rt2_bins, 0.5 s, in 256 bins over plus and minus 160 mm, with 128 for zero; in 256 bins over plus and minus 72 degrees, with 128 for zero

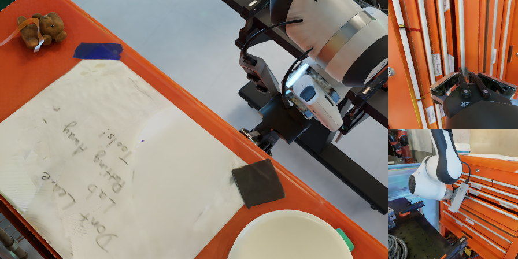R 623 91 92, 91 -5 -41, -41 3 -91, 15. Camera 871 305 874, -31 -35 -88, -75 67 0

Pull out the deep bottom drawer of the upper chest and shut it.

0 138 129 128 128 128 128 254
